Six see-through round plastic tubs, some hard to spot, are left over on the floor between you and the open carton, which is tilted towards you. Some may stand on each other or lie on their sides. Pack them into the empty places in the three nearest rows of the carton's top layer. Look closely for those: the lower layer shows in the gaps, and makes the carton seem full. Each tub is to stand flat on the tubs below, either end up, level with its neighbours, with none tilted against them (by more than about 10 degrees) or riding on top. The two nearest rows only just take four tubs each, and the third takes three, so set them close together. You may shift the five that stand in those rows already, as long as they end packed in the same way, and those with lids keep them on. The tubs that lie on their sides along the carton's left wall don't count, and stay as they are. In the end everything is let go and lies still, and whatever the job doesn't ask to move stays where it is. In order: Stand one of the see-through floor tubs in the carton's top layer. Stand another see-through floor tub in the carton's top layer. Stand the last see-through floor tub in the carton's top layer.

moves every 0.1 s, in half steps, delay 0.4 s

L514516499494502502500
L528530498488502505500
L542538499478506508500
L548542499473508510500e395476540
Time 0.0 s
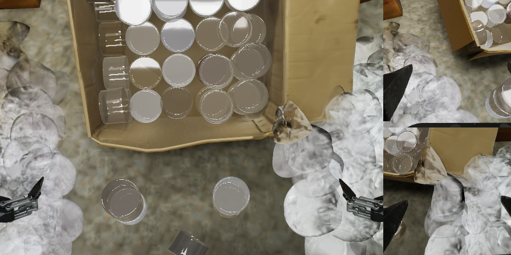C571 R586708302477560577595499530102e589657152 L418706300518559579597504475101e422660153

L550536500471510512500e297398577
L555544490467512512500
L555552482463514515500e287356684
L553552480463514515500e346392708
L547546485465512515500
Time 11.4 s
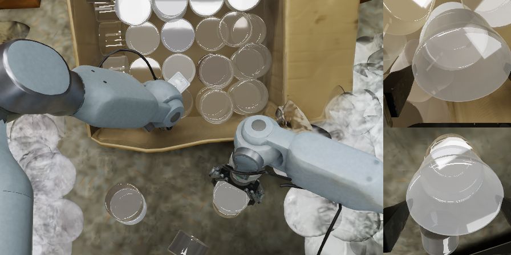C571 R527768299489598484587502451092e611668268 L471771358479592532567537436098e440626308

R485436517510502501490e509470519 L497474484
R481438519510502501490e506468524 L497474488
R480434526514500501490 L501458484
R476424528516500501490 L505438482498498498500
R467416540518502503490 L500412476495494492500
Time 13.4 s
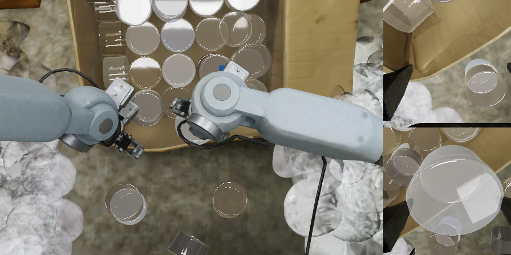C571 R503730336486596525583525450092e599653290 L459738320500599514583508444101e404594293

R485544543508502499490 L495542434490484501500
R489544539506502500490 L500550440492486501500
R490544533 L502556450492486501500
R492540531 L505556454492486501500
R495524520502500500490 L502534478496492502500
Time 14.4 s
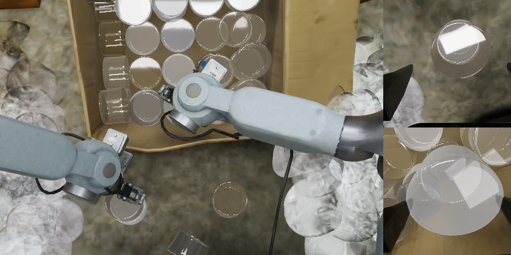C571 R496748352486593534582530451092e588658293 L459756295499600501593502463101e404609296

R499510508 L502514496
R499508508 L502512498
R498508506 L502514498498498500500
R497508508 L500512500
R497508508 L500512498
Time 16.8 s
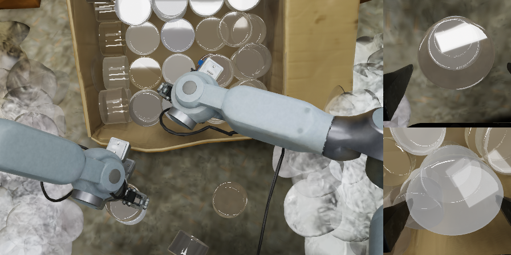C571 R495755357486593535582531451092e584661293 L459768293500600499594499467101e407618298

R505544518 L500514500500500502475
R505542520 L500506500500500500475
R505538516 L502502502500502500481
R505536510e483522489 L502502502500502500484e517492509
R504530496e493524486 L502492502500500500484e515482509
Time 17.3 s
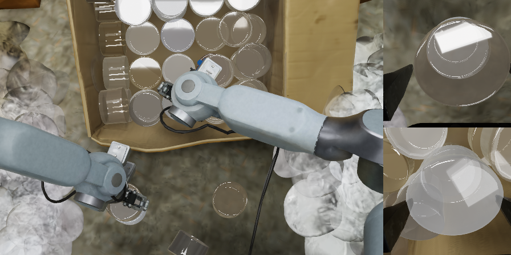C571 R494762361486593535582531452092e581663293 L459775293500600499595500467095e411621300

R501526484 L502480502500500500484
R499518484 L502470502
R501514490 L502468500
R502508494500502500514 L502460500
R502506496500502500510 L504450500502502500490
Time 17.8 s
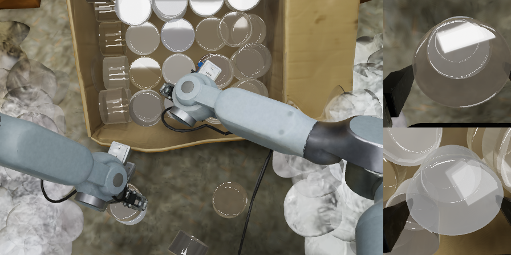C571 R495770362486593534582530452092e578667291 L459773294500600499595500467093e412619300

R502498494500500500508 L506436504506502500490
R501492490 L510428505506502500490
R501492492 L510450503
R501484490 L511450507508502499490
R503474486 L511436511510502499490
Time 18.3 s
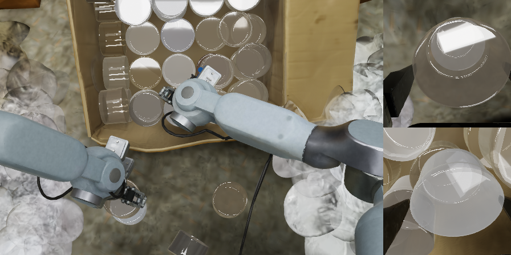C571 R495771361486593535582530451101e579668290 L459762294499600501594501467093e410611299

R501476486 L513442511508504499490
R506462477500498498500 L516438521512504499490
R516446469500494498500 L518428529514504501490e482460479
R527428460500486496500e559478490 L523422544516504501490e484458479
R541424451500478494500e567474485 L526428554516504499490
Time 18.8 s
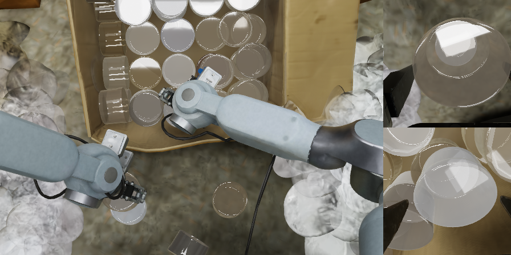C571 R495767358486593535582530452101e582666290 L461748297499600507594503466093e407600296

R537430453500478494500 L522446561516504499490
R535440457500478494500 L518460561514502501490
R527452464500480494500 L514472553512502501490
R533460458500482494500 L514480559512504499490
R534460449498480494500 L515486565512504501490
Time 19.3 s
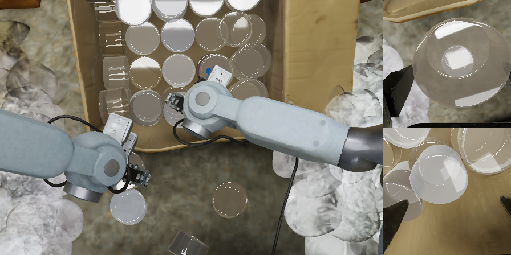C571 R503752348487594532589525462101e594661288 L465732308499598520593508464093e405591292

R532466450498482494500 L515488563510502501490
R526482446500482494500 L515492563510504499490e507508508
R525498432497478492500 L513500567510504499490e507514510
R523504434497482492500 L512502559510502499490
R518520443500482494500 L512504561510502501490
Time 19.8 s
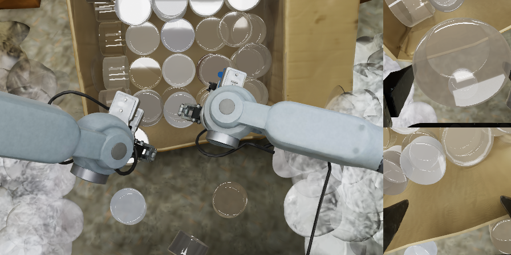C571 R511742338487595529595520477101e605654286 L468728322498596529592513464093e408589293

R516536441498480494500 L513508563510504501490
R518544439496482494500 L512506561510504499490
R516546447498482494500 L510510559510502499490
R516554449497480492500 L513514565510502499490
R517552451495482492500 L512514559508502499490
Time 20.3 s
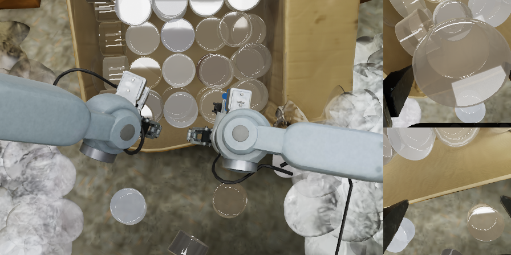C571 R516745324488596527599514494101e611652282 L470729337499593537591516463093e411591296

R519554455496482494500 L512514559508502499490e511530513
R521560458498480494500 L512518561508502501490e513534515
R525558458497484492500e505522480 L512520555506502500490
R523560460497484492500e502526478 L512522551
R522560464498484494500 L510522549504500500490
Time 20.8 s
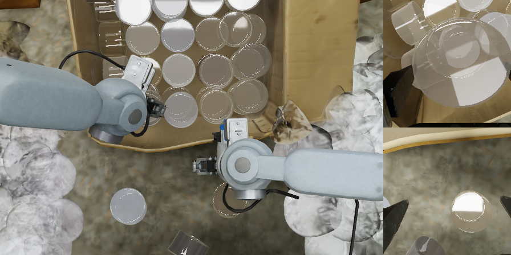C571 R518756313488596524599509512101e612654279 L472732352499590544591519463093e415596299

R524556466498486494500 L509520545
R517534479498492496500 L508512526
R513528483498496496500 L505512520
R511530489500496496500 L507514520
R511532483498494498500 L507514520
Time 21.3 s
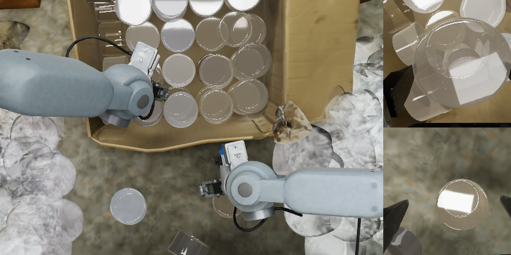C571 R523770305490597522596504527101e613658276 L474738364499588547591520463093e419602302

R509526487 L505510518
R509518491498498498500e501512490 L507506512
R508516493e499512490 L507506508
R504514496 L507508508
R504514498500500498500 L506508506
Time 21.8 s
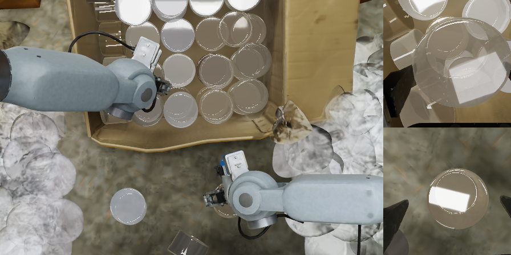C571 R524777302490597521595503531101e612660275 L474741368499588548591521463093e421605304

R502512496 L504506506
R502514496 L506506506e496516500
R504514496500498500500 L505508508e496516500
R502510496 L502506506
R504506496 L502500504
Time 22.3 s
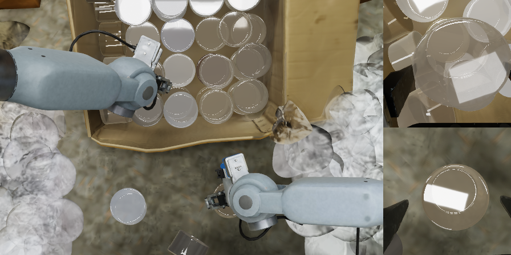C571 R525780301492598520595501532101e612661274 L474743369499588548591521463093e422607304

R502502496 L506498502
L506498502
L504498502
L504498502
L504500502
